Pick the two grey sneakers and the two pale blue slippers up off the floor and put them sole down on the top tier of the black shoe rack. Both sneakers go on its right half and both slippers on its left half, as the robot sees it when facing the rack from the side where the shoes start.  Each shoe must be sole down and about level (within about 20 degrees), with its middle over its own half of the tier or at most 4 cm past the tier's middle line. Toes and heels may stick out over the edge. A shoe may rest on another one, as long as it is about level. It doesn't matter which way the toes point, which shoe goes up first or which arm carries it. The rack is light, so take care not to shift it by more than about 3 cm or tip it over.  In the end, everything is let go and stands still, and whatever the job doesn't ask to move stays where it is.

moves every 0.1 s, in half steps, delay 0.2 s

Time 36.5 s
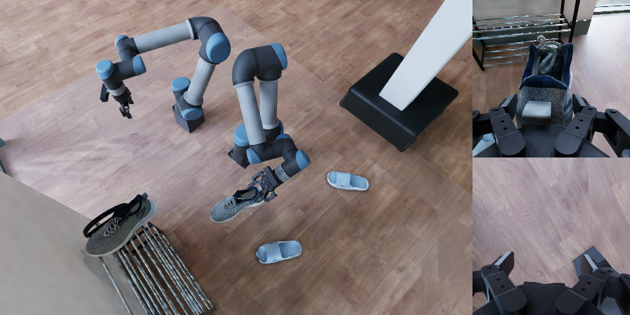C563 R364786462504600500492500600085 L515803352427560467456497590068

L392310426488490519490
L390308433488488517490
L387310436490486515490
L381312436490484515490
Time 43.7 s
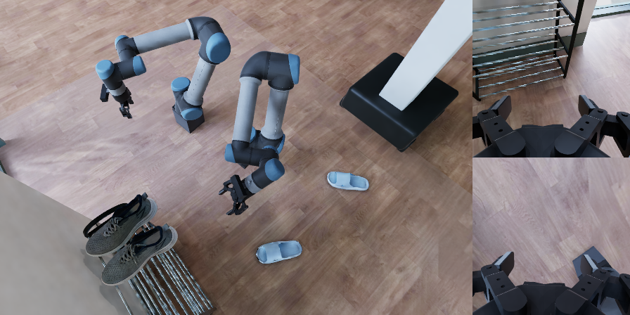C563 R364786462504600500492500600085 L486783336431568476465497594085

L705586557506502494500
L709580552504500496500
L709576550
L712572550504500499500
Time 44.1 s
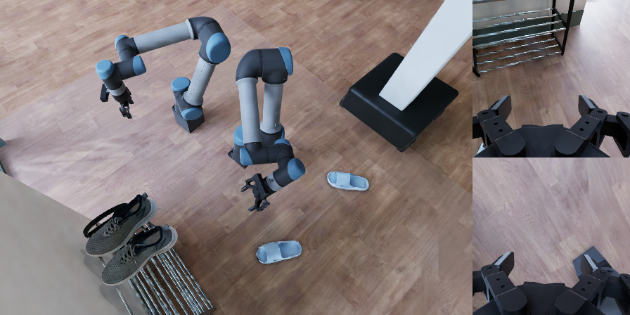C563 R364786462504600500492500600085 L511794343433572480467496594085

L712572550
L712570552503504500500
L712570555503506500500
L713570560503508500500
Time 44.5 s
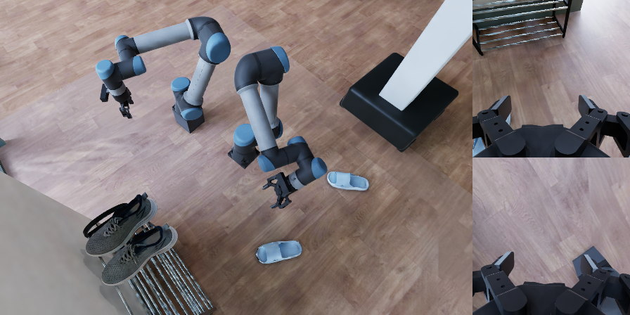C563 R364786462504600500492500600085 L536803348434573481467495594085

L712570564503510500500
L712570567503512500500
L709572569503514503500
L709572572503516503500
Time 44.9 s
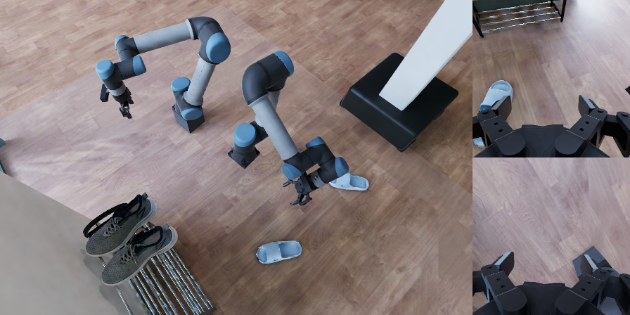C563 R364786462504600500492500600085 L561811355434573484470494595085

L707572574503518503500
L707574576503520503500
L706574578503522503500
L706576581503524503500
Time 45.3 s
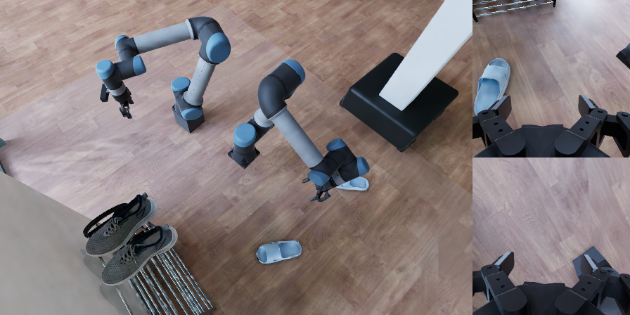C563 R364786462504600500492500600085 L586819362433573489477493597085

L704576582503524503500
L703576583504526502500
L703578583504526502500
L703580586503526500500
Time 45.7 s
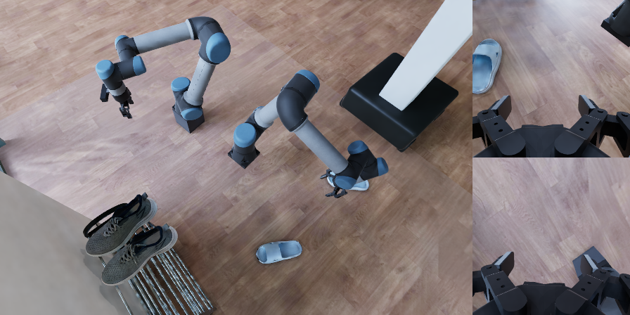C563 R364786462504600500492500600085 L611827371431573497486492599085

L701580588503528500500
L700582589503528500500
L698584590503528500500
L696588593501526499500
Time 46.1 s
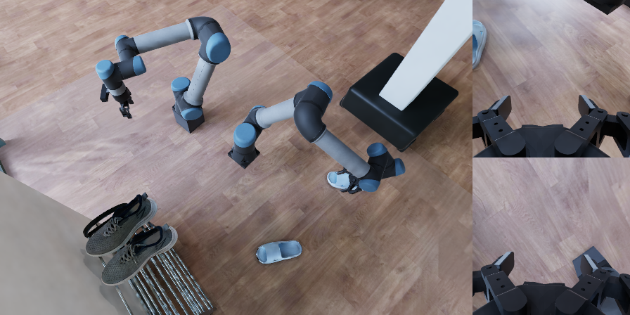C563 R364786462504600500492500600085 L635836381432573505497490599085

L694592594501526499500
L688598597502524496500
L685602600500524494500
L667610601500520494500
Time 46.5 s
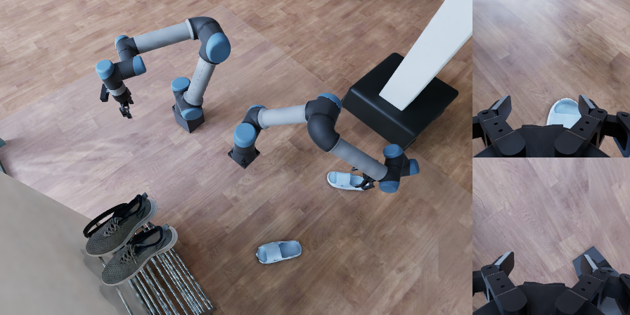C563 R364786462504600500492500600085 L659846391433573514509490599085

L654616602499518493500
L611616591499514496500
L574614581499512496500
L538592560499508499500
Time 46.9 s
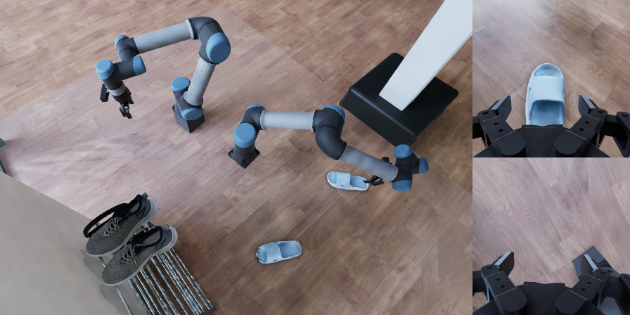C563 R364786462504600500492500600085 L680858402437575519517489598085

L513572543
L502548526
L498532516
L497520511
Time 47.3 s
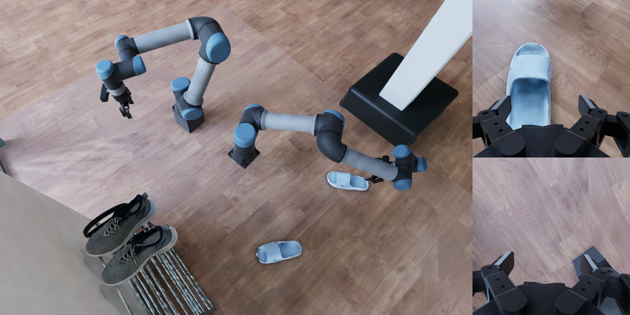C563 R364786462504600500492500600085 L687868409439576521521490597085

L497514508
L496512507
L497510506
L497510506
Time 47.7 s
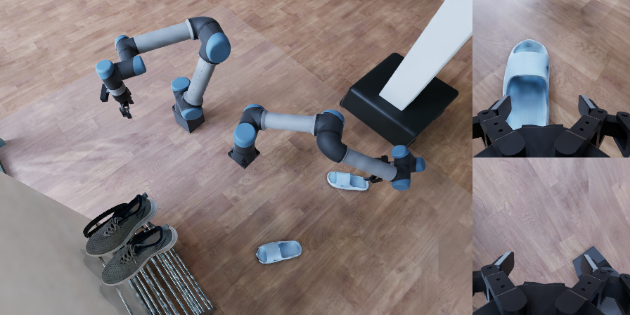C563 R364786462504600500492500600085 L687870410439576522522490597085

L497508506
L497508506
L497508506
L497508506
L498508504
L498506504
L498506504
L498506504
L498506504
L498504504
L498504504
L500504503
L500504503
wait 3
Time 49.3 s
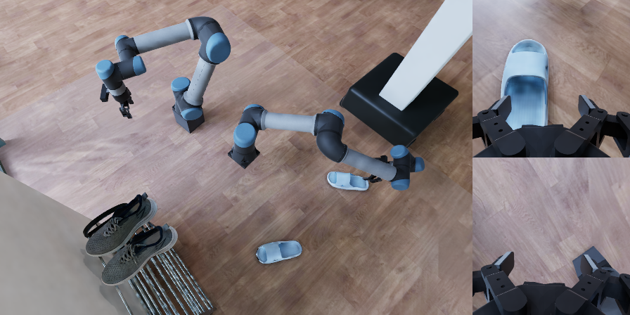C563 R364786462504600500492500600085 L687871411439576522521490597085

hold
L497512500500500500460
L496520501500500500460
L483542505500502500460
L473560509
L460572513500502500460
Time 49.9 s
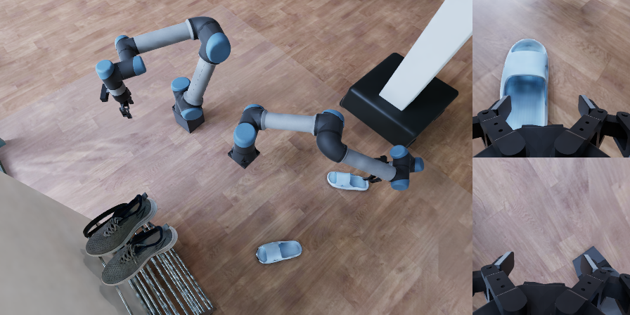C563 R364786462504600500492500600085 L686873411438576522521490597081

L451574516500502497475
L451566516500502497490
L456556514500500497491
L463540510499500499495
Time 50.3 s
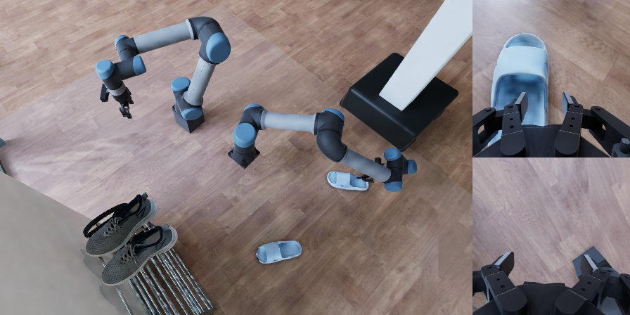C563 R364786462504600500492500600085 L682882413438575522522490597043

L471530508
L482516504
L490506501
L496498498
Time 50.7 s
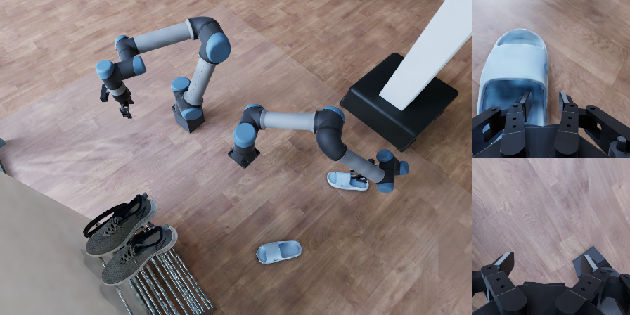C563 R364786462504600500492500600085 L677889415438576522522490597036

L499494499
L501492499
L503492497
L503494497
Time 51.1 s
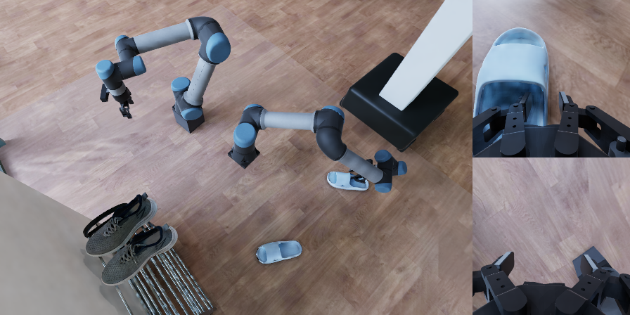C563 R364786462504600500492500600085 L676890415439576522522490597036

L503494497
L501494499
L501494499
L501494499
L503496497
L503496497
L503496497501500499464
L503496497501500499464
L503496497501500499464
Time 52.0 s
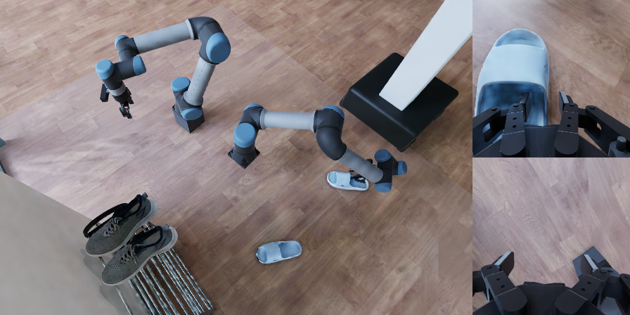C563 R364786462504600500492500600085 L676889415439576522522490597036

L503496497
L501496499500500500472
L501498499500500500487
L501498499500502500495
